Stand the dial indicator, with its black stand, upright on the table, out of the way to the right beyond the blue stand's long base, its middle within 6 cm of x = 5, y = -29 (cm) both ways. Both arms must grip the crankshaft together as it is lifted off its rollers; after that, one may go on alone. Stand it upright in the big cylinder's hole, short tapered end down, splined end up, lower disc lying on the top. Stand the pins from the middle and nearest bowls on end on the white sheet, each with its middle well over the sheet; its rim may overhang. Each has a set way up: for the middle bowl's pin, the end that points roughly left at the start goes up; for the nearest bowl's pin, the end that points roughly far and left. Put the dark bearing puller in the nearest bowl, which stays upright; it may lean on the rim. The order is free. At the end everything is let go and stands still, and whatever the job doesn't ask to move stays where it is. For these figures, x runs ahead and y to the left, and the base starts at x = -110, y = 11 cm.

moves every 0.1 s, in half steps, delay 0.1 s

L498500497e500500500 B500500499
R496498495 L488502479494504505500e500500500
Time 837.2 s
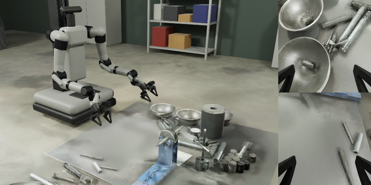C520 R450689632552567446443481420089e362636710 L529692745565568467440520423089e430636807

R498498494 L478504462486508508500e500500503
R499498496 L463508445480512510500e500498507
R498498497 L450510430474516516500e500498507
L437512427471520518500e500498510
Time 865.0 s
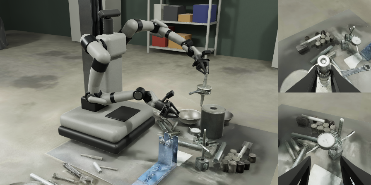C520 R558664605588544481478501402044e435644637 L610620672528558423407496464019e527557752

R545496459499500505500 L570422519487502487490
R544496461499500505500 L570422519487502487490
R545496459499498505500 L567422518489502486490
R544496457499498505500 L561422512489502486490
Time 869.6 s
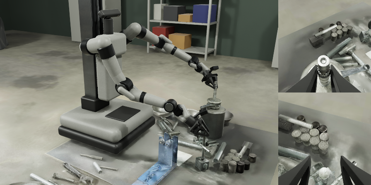C520 R595680584582555482478501402044e479624623 L628650685531554421407499463019e535582741

L499510491
L499510491
L499512491
L499512494
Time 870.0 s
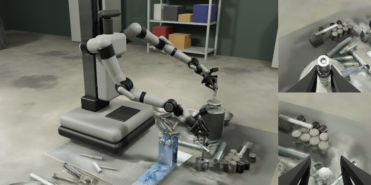C520 R595680584582555482478501402044e479624623 L628653685531553421407500463019e535584740

L499512494
L496512493
R500500500500500500460 L494510494
R500500500500500500460 L493510492
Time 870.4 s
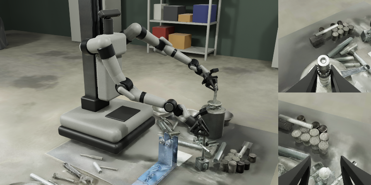C520 R595680584582555482478501402037e479624623 L629653685532552421407500463019e536586739

R500500500500500500470 L493510492
R500500500500500500489 L494510494
R500500500500500500489 L493510497
R500500500500500500489 L495508499
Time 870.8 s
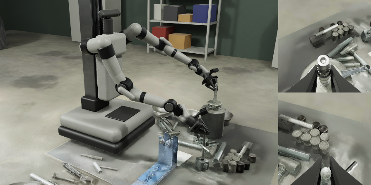C520 R595680585582555483479501402012e479624623 L629653685532552421407501463019e536586739

L495508499
L493508497
L495508499
L495508499
L496508500
L496506500
L496506500
L496506500
L495506499
L495506499
L496506500
L496506500
L498506501
L497506499
L498506501
L498504501
L498504501
L498506501
L498504501
L498504501
L498504501
L498504501
hold
R500494500 L499502503501500502532
R500490500 L499502503501500502532
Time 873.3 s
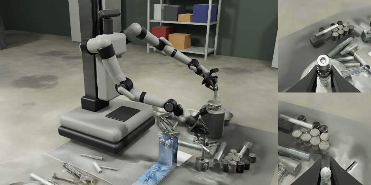C520 R595680585582555483479501402012e479625623 L629653685532552421407501463021e536586740

R502476496 L499502503501500502527
R505462497 L497508507501498502507
R510440494 L497508507
R517422490497500495490 L499504505
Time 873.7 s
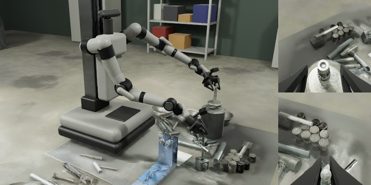C520 R593680585580558483478501402012e478626623 L629652684532551420407501464049e536585740

R524400486497500490490 L496500509
R532380483494500487490 L493496516
R531374474494504483490 L488484535
R524380467493506481490 L483476550
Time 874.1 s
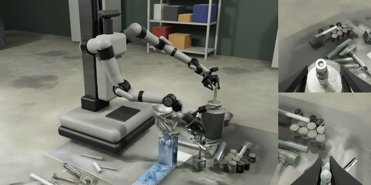C520 R590673582577562482476501403012e475628622 L628651685531551420407500464049e534583742

R508400455493508481490 L478472565
R492424444493512485490 L475472571501496502500
R495440456493510488490 L481484554
R490444448493512488490 L478498548499494503500
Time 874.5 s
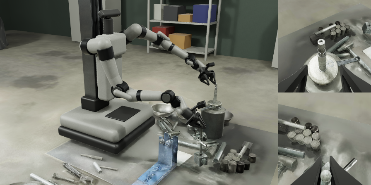C520 R585669575577560476470501405012e472629622 L624645698532552421408500462049e531576750

R485436441493514485490 L467506546497490507500
R493426446492512484490 L466516544500492507500
R492426440490514483490 L472522547500488507500
R485430437491514485490 L470526544495484508500
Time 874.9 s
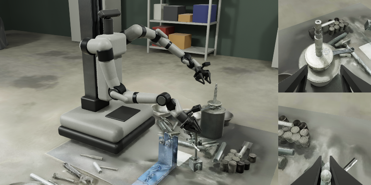C520 R578669567575559470462500407012e468632622 L618647705534551421410494457049e527572754

R488432442491512485490 L465532535496486509500
R486432438491514485490 L463538539499486510500
R484432435491516485490 L465532540498484508500
R490428441490512483490 L469528537498486508500
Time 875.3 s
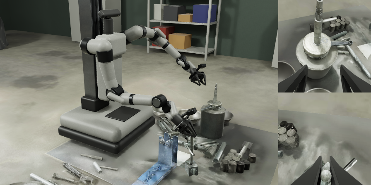C520 R571670558572558463455500411012e465634622 L611652710537551423414487451049e525570756

R488428437488512484490 L465534540496486509500
R483428433490514483490 L465532540496484509500
R488426437490514483490 L467532538498486508500
R486426434488514484490 L467532538498486508500
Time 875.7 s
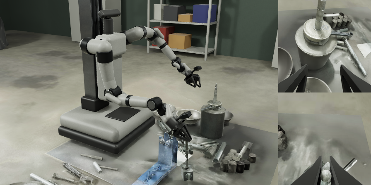C520 R562670549569557456446500416012e463635621 L604659717540552425420480443049e523569758

R485426432488514484490 L465532540496484509500
R491424438488512484490 L466532537497486511500
R488426433486514485490 L463536539497484511500
R484428430486514485490 L462534542495482510500
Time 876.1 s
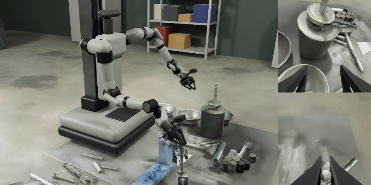C520 R554671539566556450439500421012e461635621 L598665724544553427427473437049e522570759

R493430441486510485490 L465532535498486508500
R494440443487510487490 L462534534500484512500
R492448440487510487490 L459532536499480514500
R505442455488506488490 L471522529501486509500
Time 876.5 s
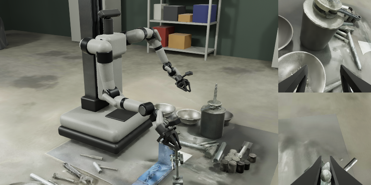C520 R547672531562555444433500426012e460635620 L591671730547554430437465430049e520570760

R510440454487504487490 L470524528506482510500
R508442448485504486490 L467526527508474514500
R513454452487502487490 L457532529510470520500
R517460459488502488490 L458530528512468521500
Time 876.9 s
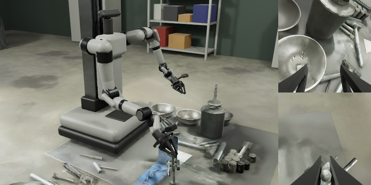C520 R543678526560555441430500429012e460635619 L583678735551561440452462421049e519569761

R525456464487500487490 L459526525512468521500
R522468470488498488490 L461524524511468519500
R515478475492500491490 L460524527511468519500
R509488480494500494490 L459526525512470521500
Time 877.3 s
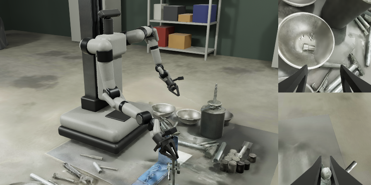C520 R544679522562550439430501429012e462633617 L573685740553574459480464409049e518566761

R508492486 L459528525512470521500
R504498491 L459526525512468521500
R501498490 L453528523512468521500
R498502492 L454528521512470521500
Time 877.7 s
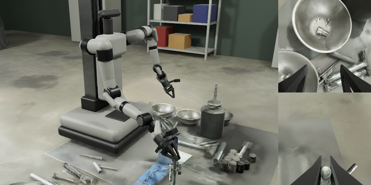C520 R546679521563547439430501428012e463632615 L565690746548584477506471404049e518567761

R495504491 L454530521511470522500
R493504492 L450532518512468523500
R492504495501502502540 L450532521512468523500
R492502495500502500540 L449532519512470523500
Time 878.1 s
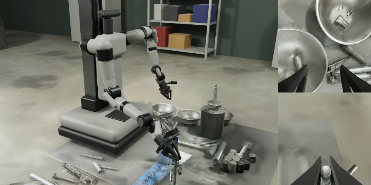C520 R546679521564547439430501428019e463632615 L557696750539592494530481407049e518569761

R492502495500502500535 L447532520512470523496
R496500498500500500515 L450532521511470522500
L453528519510472520500
L461526521514480515500
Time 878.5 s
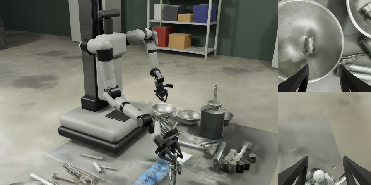C520 R546679520563547438430500429053e463632615 L549701752527596505549491413046e518572761

L460516519508486514500
R496496505e508428486 L460514522504486514500
R494484509e508412486 L482502516502486508500
R488462512e497420499 L487494510501488506500
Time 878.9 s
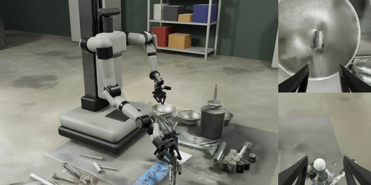C520 R544681521563548439430501429053e462628615 L545705754521597511556498417046e517577762

R481458519e482456520 L485492509500492507500
R470458532e464492538 L491488505500494504500
R468456540 L498488504
R471452536 L494494506
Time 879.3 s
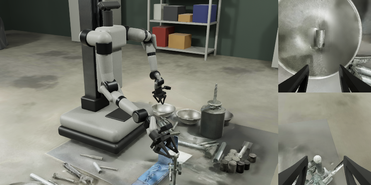C520 R539672524563546438429500429053e458624619 L543705754519598511558498418046e516577762

R473460533 L497496507
R481468523 L498496508
R487472517 L498498504
R492474514
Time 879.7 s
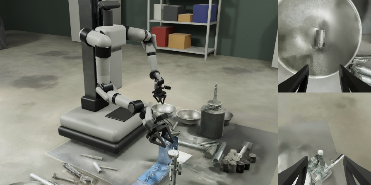C520 R535663529563547438429501429053e451628625 L543705754519598511558498419046e516577762

R496476512 L498498504
R497480511
R496486509 L503496501
R498490508 L503496501
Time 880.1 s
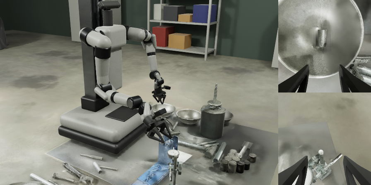C520 R533659531563547438429501429053e449629627 L543705755518598512558499419046e516577762

R500490507
R500490507
R500488507
R500490507
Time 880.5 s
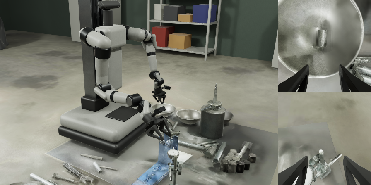C520 R532656531563547438429501429053e448629627 L543705755518598512558499419046e516577762

R501496506
R502500503
R502502503
R504502502
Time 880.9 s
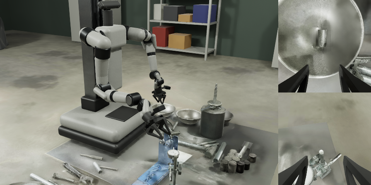C520 R532655532563547438429501429053e448630628 L543705755518598512558499419046e516577762

R504502502
R504502502
hold
hold
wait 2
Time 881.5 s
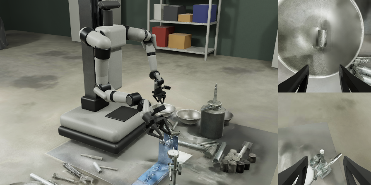C520 R532655532563547438429501429053e448630628 L543705755518598512558499419046e516577762

R500496500
R500496500
L501508502
L501518502
L504540502500502500500
L507554500
